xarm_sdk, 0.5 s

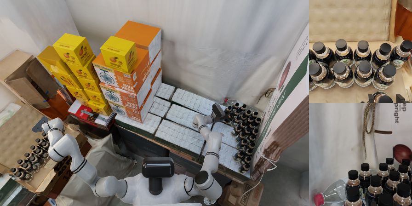R 499 -552 86, 31 -86 -40, -94 -34 1, 34. L 343 614 178, 22 34 -91, 86 -50 3, 46. Camera -141 -12 1303, 54 1 -84, -3 -100 -2
right.set_servo_cartesian([499.3, -552.4, 85.6, 179.0, -66.4, -68.9])
right.set_gripper_position(446)
left.set_servo_cartesian([342.9, 614.4, 177.5, 178.4, -23.8, 60.4])
left.set_gripper_position(608)

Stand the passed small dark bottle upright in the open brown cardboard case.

right.set_servo_cartesian([497.1, -540.9, 183.3, 179.6, -66.9, -69.6])
right.set_gripper_position(0)
left.set_servo_cartesian([337.0, 603.2, 249.5, 178.3, -24.1, 60.3])
left.set_gripper_position(614)
